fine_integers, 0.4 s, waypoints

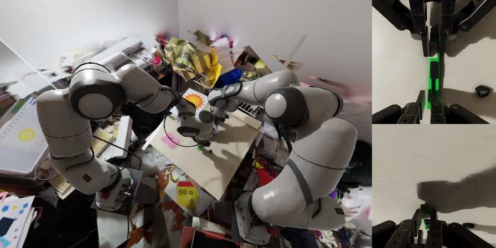R 372 -99 17, -66 27 -70, -38 -93 0, 18. L 304 -65 29, 4 0 -100, -36 -93 -2, 12. Camera -54 -41 864, 51 10 -85, 17 -98 -1
37212,-9943,1660,-27159,5362,11388,1758,30445,-6467,2917,-30794,5709,-563,1248

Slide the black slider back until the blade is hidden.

37209,-9943,1657,-27163,5365,11379,0,32790,-7238,3199,-30796,5705,-597,2800
